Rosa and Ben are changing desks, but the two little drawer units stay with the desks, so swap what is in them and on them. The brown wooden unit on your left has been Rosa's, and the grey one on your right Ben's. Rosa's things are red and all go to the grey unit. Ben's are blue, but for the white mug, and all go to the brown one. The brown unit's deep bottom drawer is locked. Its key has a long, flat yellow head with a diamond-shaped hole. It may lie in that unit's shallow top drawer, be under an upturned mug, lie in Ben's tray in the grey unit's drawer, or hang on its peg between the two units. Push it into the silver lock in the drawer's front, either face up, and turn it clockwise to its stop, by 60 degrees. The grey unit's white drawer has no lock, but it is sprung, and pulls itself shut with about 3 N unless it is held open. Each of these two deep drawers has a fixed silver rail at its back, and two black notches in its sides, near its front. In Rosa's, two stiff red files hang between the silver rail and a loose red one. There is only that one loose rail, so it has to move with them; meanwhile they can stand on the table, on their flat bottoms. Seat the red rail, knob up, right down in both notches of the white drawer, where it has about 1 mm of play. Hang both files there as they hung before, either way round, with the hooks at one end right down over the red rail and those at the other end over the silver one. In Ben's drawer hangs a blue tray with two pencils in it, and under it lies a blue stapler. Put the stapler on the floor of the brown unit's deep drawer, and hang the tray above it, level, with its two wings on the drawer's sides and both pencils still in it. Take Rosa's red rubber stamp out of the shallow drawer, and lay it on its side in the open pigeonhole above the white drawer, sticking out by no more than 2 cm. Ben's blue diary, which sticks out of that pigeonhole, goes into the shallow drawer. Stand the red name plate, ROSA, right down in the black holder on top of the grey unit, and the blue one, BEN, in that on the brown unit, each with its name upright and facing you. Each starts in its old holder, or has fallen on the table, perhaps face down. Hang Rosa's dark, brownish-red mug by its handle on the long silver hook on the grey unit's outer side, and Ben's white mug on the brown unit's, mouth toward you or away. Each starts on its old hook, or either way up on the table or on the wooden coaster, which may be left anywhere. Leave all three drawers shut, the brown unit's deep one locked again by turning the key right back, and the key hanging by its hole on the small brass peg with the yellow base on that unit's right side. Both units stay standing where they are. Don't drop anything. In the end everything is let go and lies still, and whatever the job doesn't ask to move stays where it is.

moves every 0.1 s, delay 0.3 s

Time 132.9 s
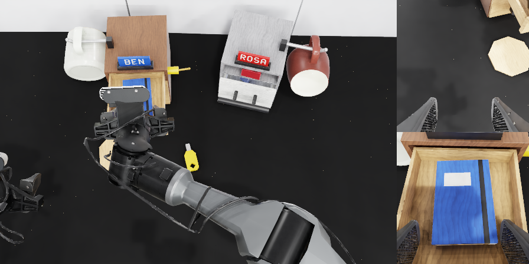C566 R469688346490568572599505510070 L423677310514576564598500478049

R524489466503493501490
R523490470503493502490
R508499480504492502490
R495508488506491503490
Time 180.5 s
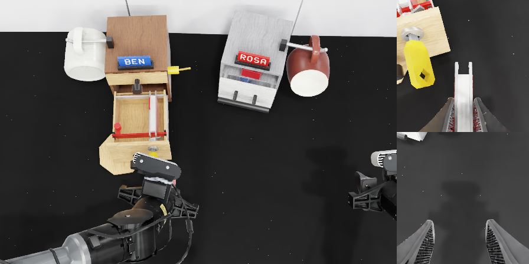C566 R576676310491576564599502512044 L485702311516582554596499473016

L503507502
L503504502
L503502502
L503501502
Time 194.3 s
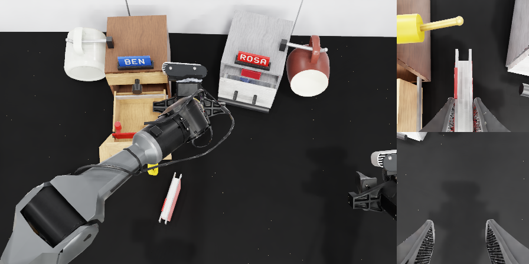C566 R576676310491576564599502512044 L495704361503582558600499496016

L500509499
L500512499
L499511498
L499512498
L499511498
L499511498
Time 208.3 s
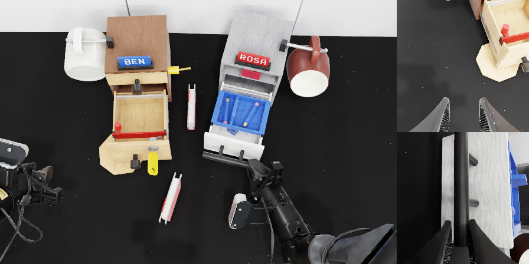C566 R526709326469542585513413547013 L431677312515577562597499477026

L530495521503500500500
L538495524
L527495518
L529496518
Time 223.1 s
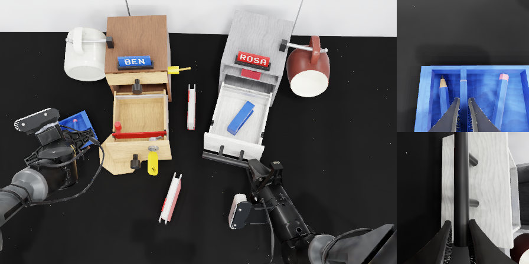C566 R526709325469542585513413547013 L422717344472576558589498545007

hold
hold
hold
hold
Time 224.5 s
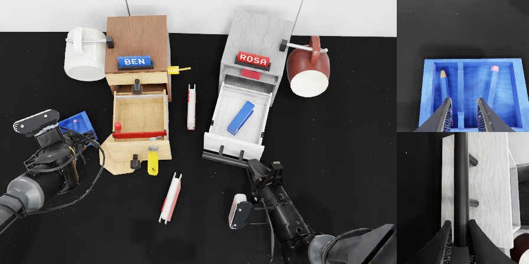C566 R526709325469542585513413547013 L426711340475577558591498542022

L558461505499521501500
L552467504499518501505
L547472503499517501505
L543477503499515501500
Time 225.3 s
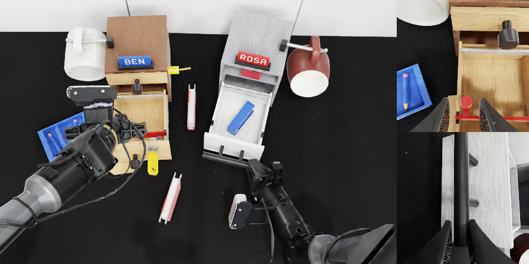C566 R526709325469542585513413547013 L459689343498578562600499504026

L548496504499516501500
L548499504499515501500
L548502503499515501500
L548505503499515501500
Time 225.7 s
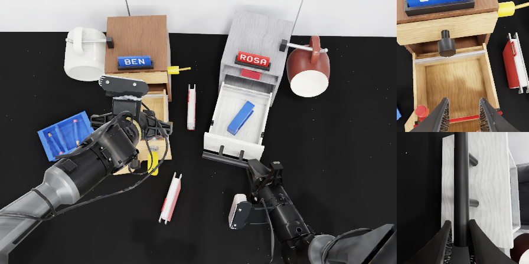C566 R526709325469542585513413547013 L473687344508579561599500487026

L547507503499515500500
L547509504499515500505
L548511504500515499505
L549511504501516499500
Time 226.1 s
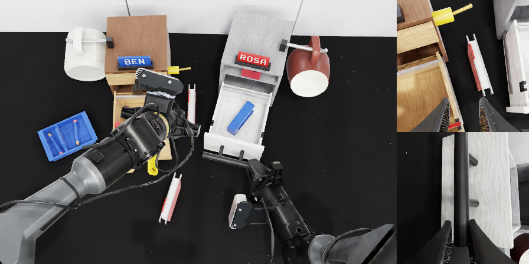C566 R526709325469542585513413547013 L488688345517580557596501471026

L548511504501515499500
L543509504501513499500
L538507503501511498500
L532505502501509498500
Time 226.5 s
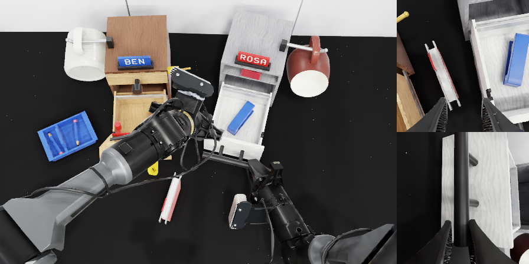C566 R526709325469542585513413547013 L501693347525582552590501456030

L526503502501507498500
L522501502501506498500
L520501501501505498500
L518500501501505498500
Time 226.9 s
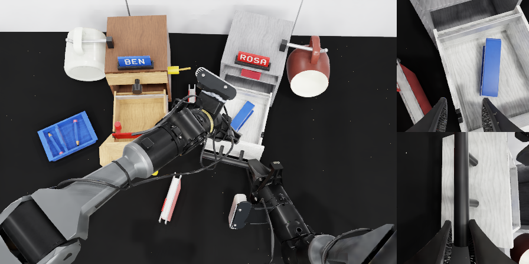C566 R526709325469542585513413547013 L511697348530582548584501446030

L517500500501504499500
L516499501501504499500
L515499500501504499500
L514500500500504499500
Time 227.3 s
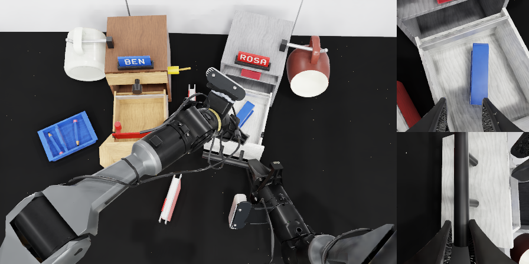C566 R526709325469542585513413547013 L515699348533582547582500442030

L511500499
L508499499
L506499498
L505498498
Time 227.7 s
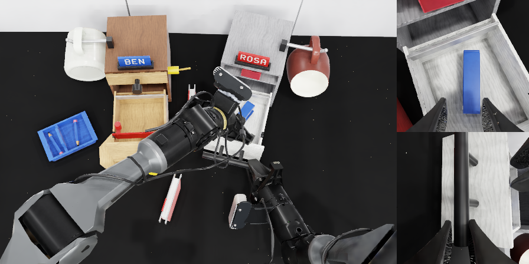C566 R526709325469542585513413547013 L518700349535582546579500439030

L505498499
L505498499
L504498499
L503499499
hold
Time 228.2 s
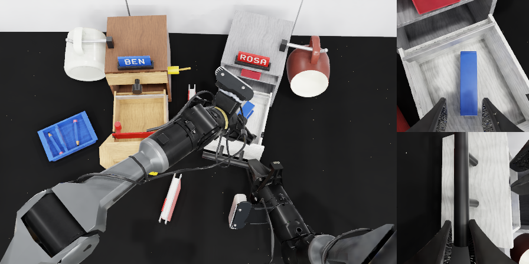C566 R526709325469542585513413547013 L519700349536582545579500438030

hold
hold
hold
L502507505
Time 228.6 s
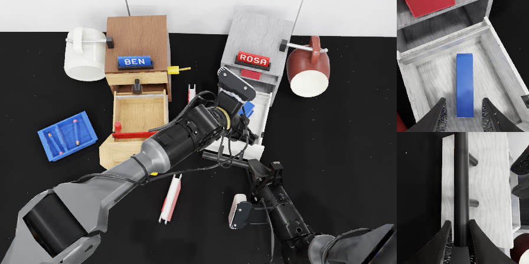C566 R526709325469542585513413547013 L520699348536581545579500438030

L505513509
L504513509
L504512510
L504509511
L504505510
L503505509
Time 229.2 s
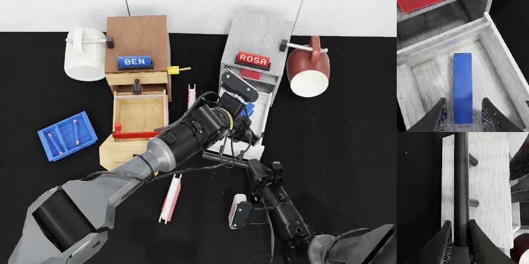C566 R526709325469542585513413547013 L521704349535583544578500438030

L503504509
L503504509
L502503509
L502503509
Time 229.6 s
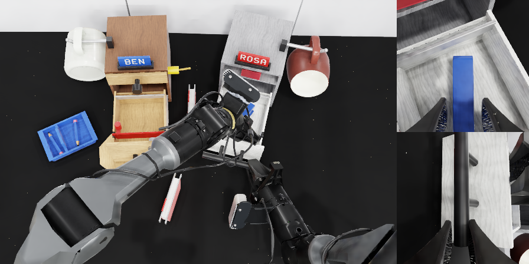C566 R526709325469542585513413547013 L523707351535583544578500438030

L502504509
L501502507
L500500506
L500498505
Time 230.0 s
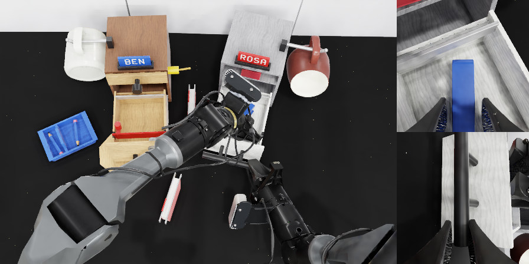C566 R526709325469542585513413547013 L524709352535583544578500438030

L500497505
L500497505
L500497505
L500498504501499499470
L500499502501499499470
L499500501500499500482
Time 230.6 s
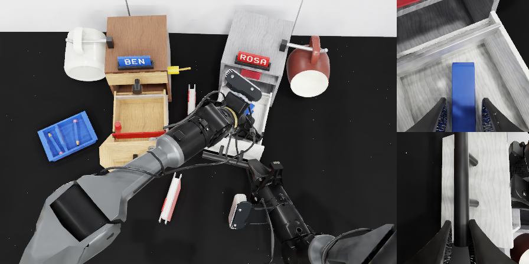C566 R526709325469542585513413547013 L524709353535582544578500438030

L499500501500500500482
L499501500500500500482
hold
hold
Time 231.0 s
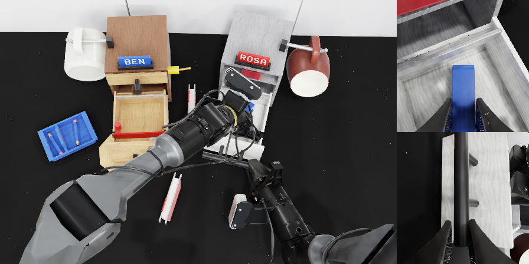C566 R526709325468542585513413547013 L524709354536582545578500438020

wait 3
L501490498
L501479497
L501469497
L502461497
L495455495
L488453492
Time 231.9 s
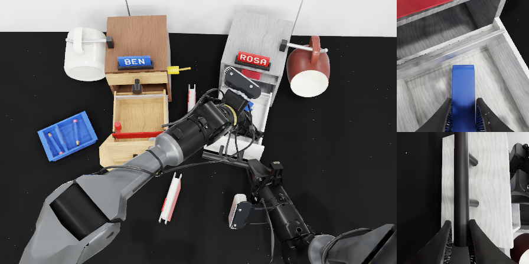C566 R526709325468542585513413547013 L523708354535582545579500439020

L476461488500502499490
L467470485500503500490
L461480483500503500490
L474488489
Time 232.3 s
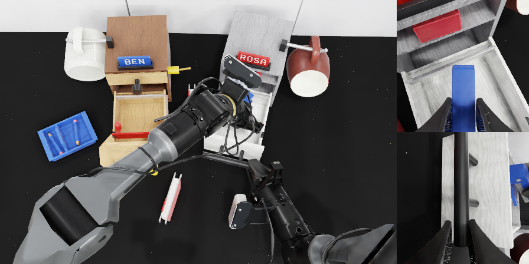C566 R526709325468542585513413547013 L522695353536582545579500438020

L475488491501503499490
L471486490501503499490
L464485487501504499490
L475486492501503499490
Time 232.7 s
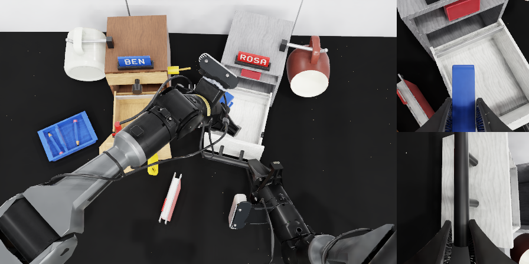C566 R526709325468542585513413547013 L510690348536582544577500437020

L473489496501503499490
L468492498501503499490
L461494497501504499490
L472494499
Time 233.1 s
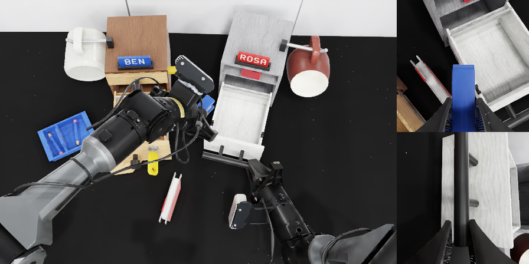C566 R526709325468542585513413547013 L500686345537582543575500434020

L473496503
L470499507501503499490
L464501508501504499490
L473499507
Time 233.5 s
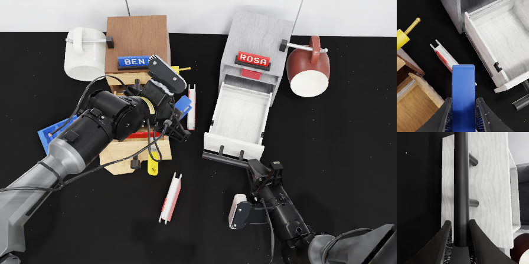C566 R526709325468542585513413547013 L489685344538582542573500432020

L476502507
L479505507501502499490
L478507507501503499490
L480506508
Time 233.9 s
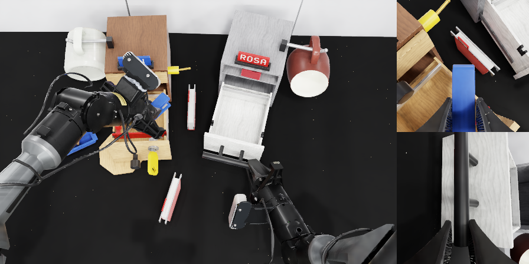C566 R526709325468542585513413547013 L478687347540582541572500430020

L486503506
L493506504
L498509502
L501510502
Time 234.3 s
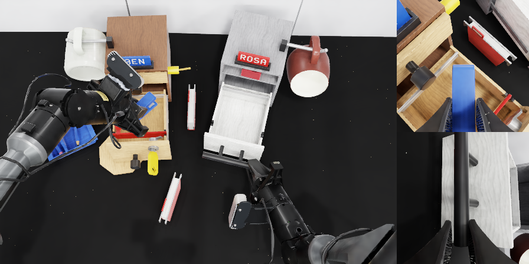C566 R526709325468542585513413547013 L470690349541582540570500429020

L501510502
L502510502
L502510501
L501510501
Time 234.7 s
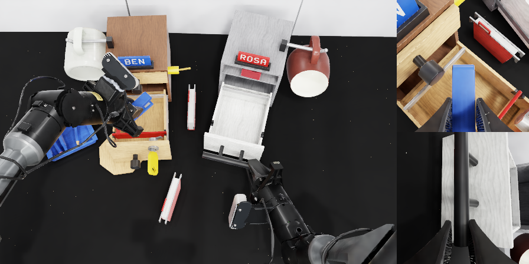C566 R526709325468542585513413547013 L469692350541582541570500429020

L501507501
L501504501
L501502501
hold
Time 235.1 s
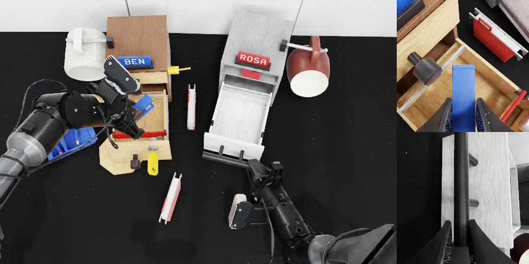C566 R526709325468542585513413547013 L469695350541581541570500428020

L501501500
hold
hold
hold
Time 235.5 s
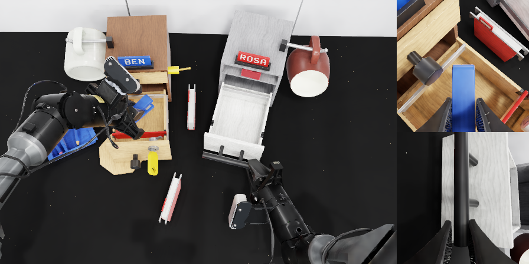C566 R526709325468542585513413547013 L469695350542581541570500428020

L501508502499501500490
L501516505
L502520506
L501519505
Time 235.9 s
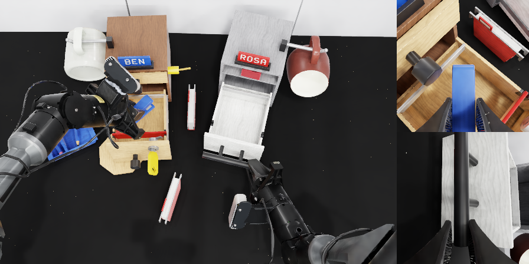C566 R526709325468542585513413547013 L469696350542581540570499428020

L501515503
L500512502
L500510501
L500510501
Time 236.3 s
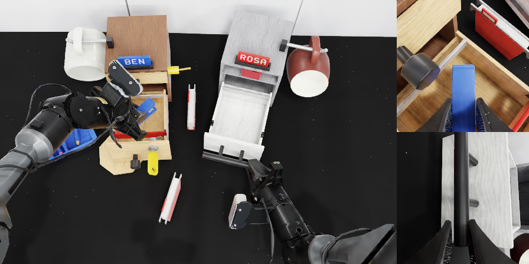C566 R526709325468542585513413547013 L469702351542582539569499428020

L500510500
L500507500
L500506500
L500506500
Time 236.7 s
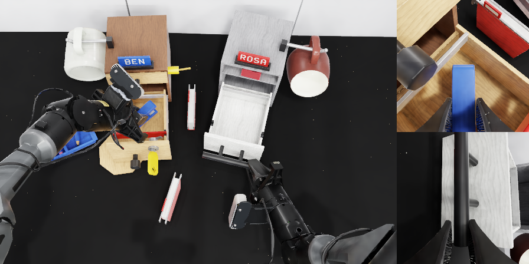C566 R526709325468542585513413547013 L469705352542582539569499428020

L500505500
L499504499
L499504498
L499503497
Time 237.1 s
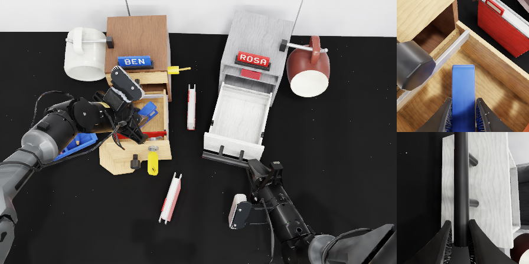C566 R526709325468542585513413547013 L470707352543581540569499428020

L500503497499500501514
L500503497499500501514
L500503497499500501512
L499502498
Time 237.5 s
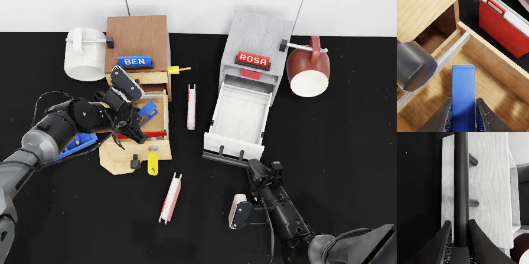C566 R526709325468542585513413547013 L469707352543581540569499428020

L499502498
L499502498
L500502498
L500502498
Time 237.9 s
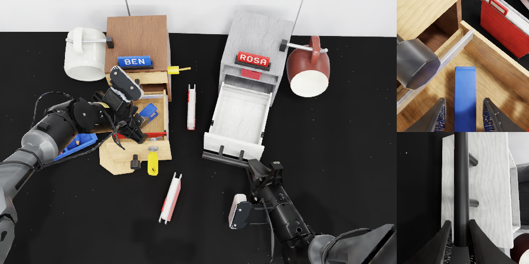C566 R526709325468542585513413547013 L469707353542581541570499429032

L500502498
L500502498
L500501498
L500501498
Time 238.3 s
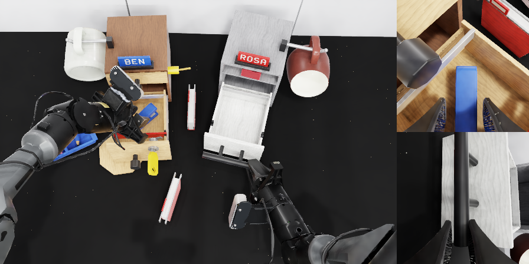C566 R526709325468542585513413547013 L469707353542581541570499429032

L500501498
L500501498
L501501498
L501501498
hold
L495491494
L490481490
L484468486498499500500
L481457485497498499500
L474454484497495498500
L470454485498494498500
L476466491500494498500
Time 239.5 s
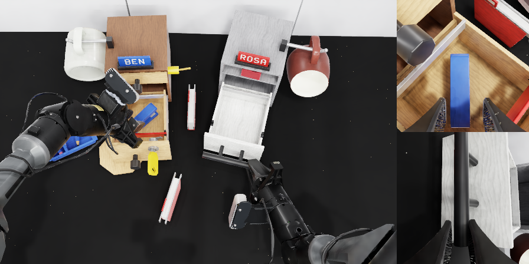C566 R526709325468542585513413547013 L466703347541583537568498427032

L484479496501496498500
L490488500502497498500
L492491501502497498500
L493490502503497498500
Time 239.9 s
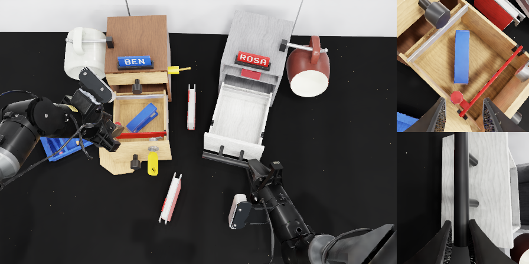C566 R526709325468542585513413547013 L458693340540585534571494430032

L493489502503498498500
L496489504503498498500
L498489506503498497500
L500489507504498497500
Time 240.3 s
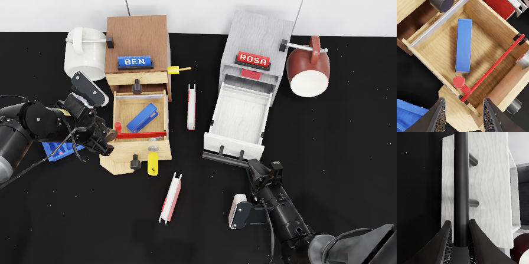C566 R526709325468542585513413547013 L455694338539586533572494431032

L501488507504498497500
L502488507504498497500
L502487508504498497500
L501489508504498497500
